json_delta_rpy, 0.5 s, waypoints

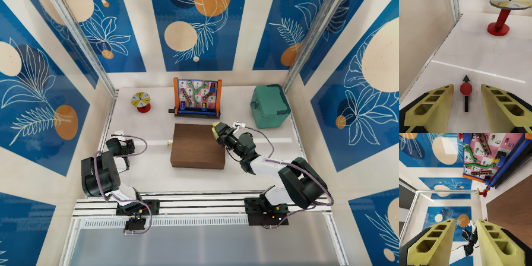R 321 -65 211, 74 67 -2, -1 -1 -100, 34. L 336 417 43, 79 22 -57, 26 -96 -1, 44. Camera -146 7 973, 50 0 -87, -2 -100 -1

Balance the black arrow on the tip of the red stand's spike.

{"right": {"position": {"x": -0.2, "y": 0.2, "z": 1.3}, "rotation": {"roll": 0.0, "pitch": 0.0, "yaw": -0.6}, "grip": 0.37}, "left": {"position": {"x": 10.2, "y": 5.6, "z": -11.7}, "rotation": {"roll": 0.1, "pitch": 0.0, "yaw": 0.4}, "grip": 0.50}}
